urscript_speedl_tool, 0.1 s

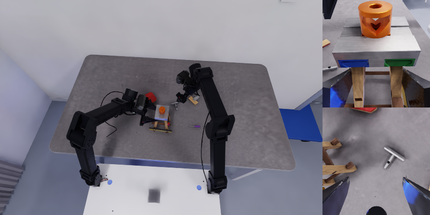R 118 817 541, -39 92 9, 64 20 75, 69. L -21 848 445, 91 39 -13, -14 1 -99, 61. Camera 973, 0 86 50, 100 0 0

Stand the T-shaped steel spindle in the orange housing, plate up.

speedl(in_tool([0.013, 0.028, 0.104, -0.35, -0.18, 0.57]), a=5) # right
rq_move(49) # right
speedl(in_tool([0.000, 0.000, 0.000, 0.00, 0.00, 0.00]), a=5) # left
rq_move(195) # left
